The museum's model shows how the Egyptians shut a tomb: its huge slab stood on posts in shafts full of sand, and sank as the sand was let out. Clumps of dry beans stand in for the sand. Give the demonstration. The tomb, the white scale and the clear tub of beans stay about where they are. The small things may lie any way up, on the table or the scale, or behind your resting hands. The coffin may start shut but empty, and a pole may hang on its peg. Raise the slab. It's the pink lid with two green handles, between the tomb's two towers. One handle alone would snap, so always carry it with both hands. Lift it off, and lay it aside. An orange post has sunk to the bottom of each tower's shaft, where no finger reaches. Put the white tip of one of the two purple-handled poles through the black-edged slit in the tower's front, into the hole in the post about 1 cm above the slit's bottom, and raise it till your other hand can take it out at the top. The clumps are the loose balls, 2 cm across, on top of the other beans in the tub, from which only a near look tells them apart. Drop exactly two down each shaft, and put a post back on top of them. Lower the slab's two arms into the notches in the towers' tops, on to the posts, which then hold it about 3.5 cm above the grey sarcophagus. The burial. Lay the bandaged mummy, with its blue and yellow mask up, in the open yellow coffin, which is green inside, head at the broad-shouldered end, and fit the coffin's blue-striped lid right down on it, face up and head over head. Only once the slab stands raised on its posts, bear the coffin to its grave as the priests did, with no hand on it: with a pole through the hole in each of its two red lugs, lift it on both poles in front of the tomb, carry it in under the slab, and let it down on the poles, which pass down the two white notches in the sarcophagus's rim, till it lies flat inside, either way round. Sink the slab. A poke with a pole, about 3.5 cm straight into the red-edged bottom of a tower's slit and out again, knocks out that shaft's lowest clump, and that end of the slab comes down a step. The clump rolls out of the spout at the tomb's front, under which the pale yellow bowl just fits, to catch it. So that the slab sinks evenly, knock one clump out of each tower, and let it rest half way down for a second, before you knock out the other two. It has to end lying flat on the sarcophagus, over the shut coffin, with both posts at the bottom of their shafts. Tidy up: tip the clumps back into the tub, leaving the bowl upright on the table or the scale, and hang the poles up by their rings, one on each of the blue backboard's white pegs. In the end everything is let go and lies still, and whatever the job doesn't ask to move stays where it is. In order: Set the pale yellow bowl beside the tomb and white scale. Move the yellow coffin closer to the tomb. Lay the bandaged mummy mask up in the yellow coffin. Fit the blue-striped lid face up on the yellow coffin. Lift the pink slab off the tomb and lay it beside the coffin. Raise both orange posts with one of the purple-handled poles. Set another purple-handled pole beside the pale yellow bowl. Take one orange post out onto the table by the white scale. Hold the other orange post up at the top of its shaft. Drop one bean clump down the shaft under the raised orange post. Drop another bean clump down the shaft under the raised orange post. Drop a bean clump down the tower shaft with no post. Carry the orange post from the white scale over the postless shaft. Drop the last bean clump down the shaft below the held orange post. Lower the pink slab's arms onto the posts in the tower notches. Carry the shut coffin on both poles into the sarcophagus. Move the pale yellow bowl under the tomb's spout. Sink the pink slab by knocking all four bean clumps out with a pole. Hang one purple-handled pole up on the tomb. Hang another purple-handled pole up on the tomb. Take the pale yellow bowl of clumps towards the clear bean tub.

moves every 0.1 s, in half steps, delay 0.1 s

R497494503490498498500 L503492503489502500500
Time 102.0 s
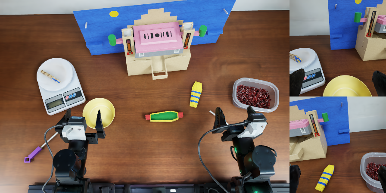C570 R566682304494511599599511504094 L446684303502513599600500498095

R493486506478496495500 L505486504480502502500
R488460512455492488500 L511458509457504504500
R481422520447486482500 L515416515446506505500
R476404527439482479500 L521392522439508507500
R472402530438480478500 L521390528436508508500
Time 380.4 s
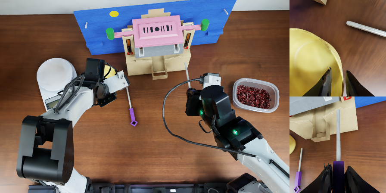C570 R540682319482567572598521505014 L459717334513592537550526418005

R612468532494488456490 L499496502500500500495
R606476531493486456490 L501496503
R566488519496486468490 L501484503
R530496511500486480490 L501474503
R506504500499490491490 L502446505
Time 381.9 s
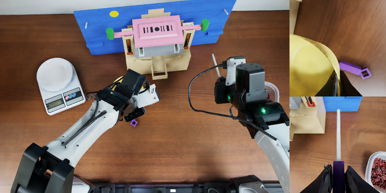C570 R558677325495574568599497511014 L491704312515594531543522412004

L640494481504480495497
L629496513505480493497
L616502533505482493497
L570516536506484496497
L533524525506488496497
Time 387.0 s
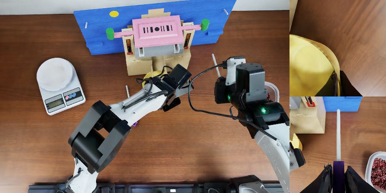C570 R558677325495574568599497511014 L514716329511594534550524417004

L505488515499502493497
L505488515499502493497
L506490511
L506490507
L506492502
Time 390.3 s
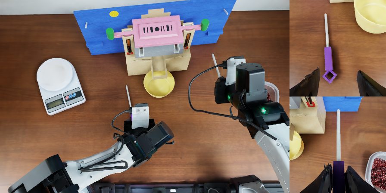C570 R558677325495574567599497511014 L489710303489570571599503512052

L465526505507486505500
L467520497503490508500
L471516492501494507500
L471516492501494507500
L473516493501494507500
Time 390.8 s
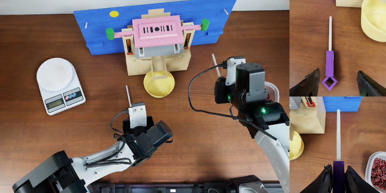C570 R558677325495574567599497511014 L487711304487568573598499518052

L473516491501494507500
L479510493502496505500
L486506496
L494502500
hold
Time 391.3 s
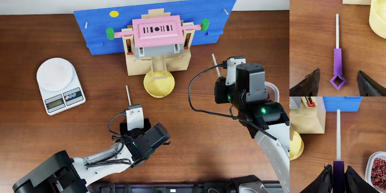C570 R558677325495574567599497511014 L484713303484567573598502520052

hold
hold
hold
L499508508
L498514516
L489532530
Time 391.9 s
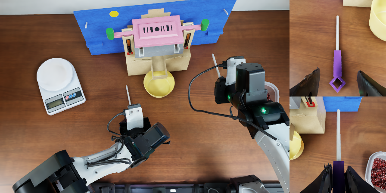C570 R558677325495574567599497511014 L484713305484566574598500522052

L486546540494504504500
L488550534491506507500
L494546524490510509500
L503534514491512507500
L503526508491510505500
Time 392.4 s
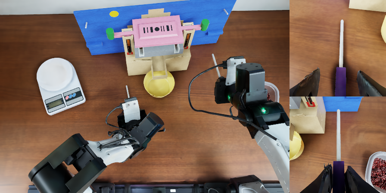C570 R558677325495574567599497511014 L481720313481564574597500525052

L506518500492510503500
L508512497493508501500
L508508497494508500500
L508508497494508500500
L508508497494506500500
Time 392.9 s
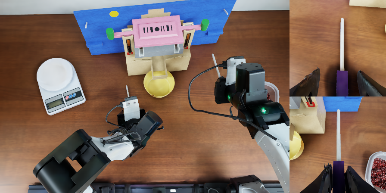C570 R558677325495574567599497511014 L480722314481565573597502524052

L510506496496506500500
L510504498496506498500
L507504499
L505502498
hold
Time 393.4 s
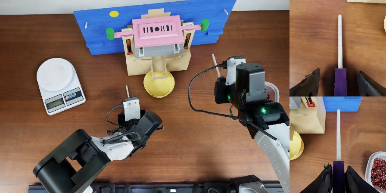C570 R558677325495574567599497511014 L481722313483567572598502521052

hold
hold
R462522486506500507490 L500500500500500500460
R425544473511502515490 L500498500500500500460
R396570454511504524490 L500500500500500500468
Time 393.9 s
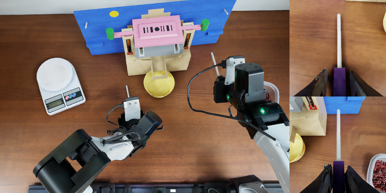C570 R553678325491570571599500513014 L481723313484567572598502521014

R396584443508508527490 L500498500500498500486
R439564481503512519490 L500500500500498500487
R480544518498516510490 L500498500500500500487
R503530545497514501490 L500488500502500501487
R503524549498508499490 L500478500
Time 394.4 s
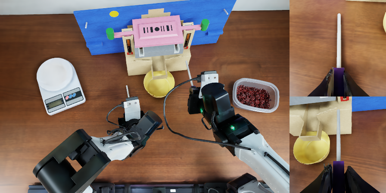C570 R538690323484567573599510513014 L481723313484567572598502521014

R504500547502506501490 L502452501
R500492537 L505426504
R498492521 L518390514507502488490
R495494511 L532362522513506479490
R497494507 L544340519515512469490
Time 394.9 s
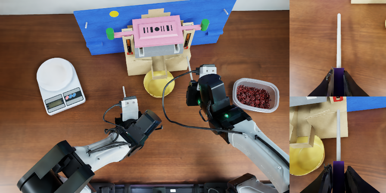C570 R538691329487567573599510509014 L479714311482569570598506520014

R497492507 L547332513515518465490
R497494507 L538378533512516472490
R497494507 L525426554508512480490
R498496506 L511476563501508492490
R497496501 L507490566500508496490
